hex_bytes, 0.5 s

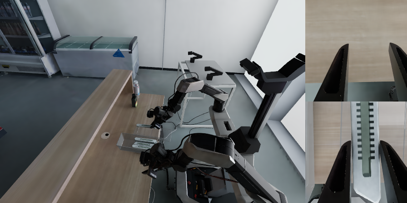R -6 758 662, -62 78 10, 16 -1 99, 23. L -42 728 340, -70 70 12, 17 0 99, 33. Camera 864, 0 62 78, 100 0 0

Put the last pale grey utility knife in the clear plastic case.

7F24AD7FB7F97FD805FFF800800800800800800AE7
